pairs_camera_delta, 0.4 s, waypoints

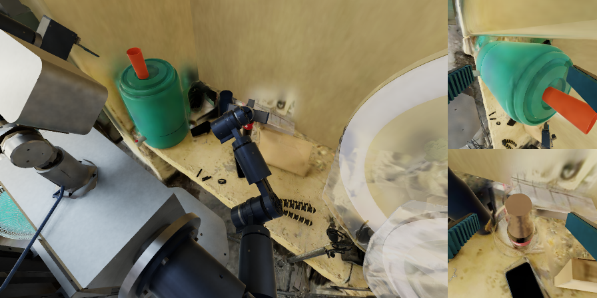R 121 -167 889, 22 -22 95, 96 25 -16, 92. L -496 -304 725, 32 6 95, 50 -86 -12, 92. Camera 1427, 0 -54 -84

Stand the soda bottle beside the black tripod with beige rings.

R: position x=+1 y=-5 z=+11 grip=-46 | L: position x=+0 y=+0 z=+0
